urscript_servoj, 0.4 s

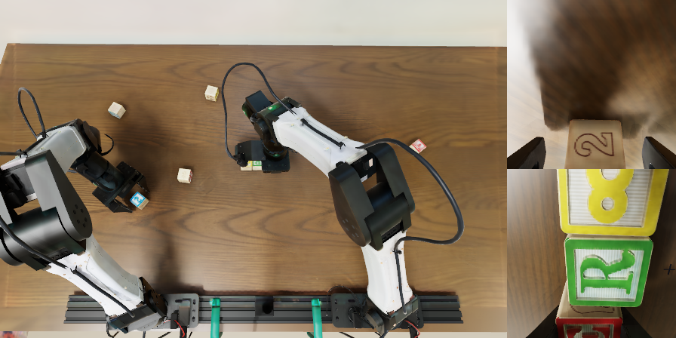R joints 33 129 96 -58 0 -60, 356 -28 19, -2 -3 -100, 100 4 -2, 30. L joints 22 117 71 -65 12 -28, 260 323 20, -24 -32 -92, 81 -59 -1, 60. Camera 68 33 790, 34 -1 -94, 0 -100 1
servoj([0.5748, 2.2551, 1.6751, -1.0200, 0.0075, -1.0473]) # right
rq_move(170) # right
servoj([0.3865, 2.0374, 1.2350, -1.1411, 0.2106, -0.4864]) # left
rq_move(84) # left

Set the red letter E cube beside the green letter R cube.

servoj([0.5738, 2.2642, 1.7037, -1.0225, -0.0028, -1.0308]) # right
rq_move(203) # right
servoj([0.3862, 2.0379, 1.2332, -1.1391, 0.2112, -0.4658]) # left
rq_move(83) # left
